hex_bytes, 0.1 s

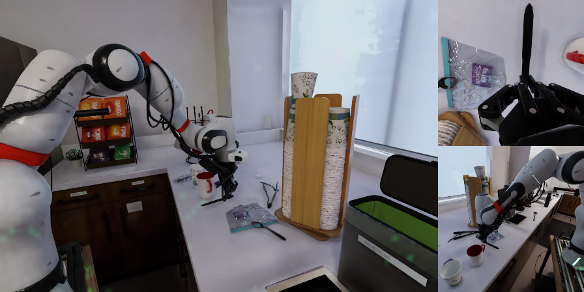R 15 459 853, 0 100 1, -45 -1 89, 15. Camera 511, -1 27 96, 100 5 0

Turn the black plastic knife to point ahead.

7F18028657FE7FE7D9FEB
